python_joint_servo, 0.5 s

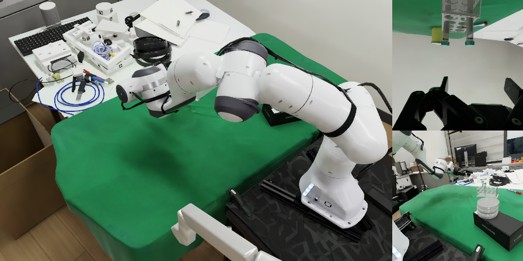R joints 47 64 -34 -76 -46 108 124, 722 50 191, 25 -94 -25, 96 27 -2, 88. Camera -213 736 1053, 52 -43 -74, -63 -78 1
arm.servo_j([0.819, 1.122, -0.592, -1.322, -0.801, 1.883, 2.166])
arm.gripper.move(0.088)

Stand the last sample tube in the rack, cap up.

arm.servo_j([0.825, 1.119, -0.596, -1.338, -0.807, 1.868, 2.156])
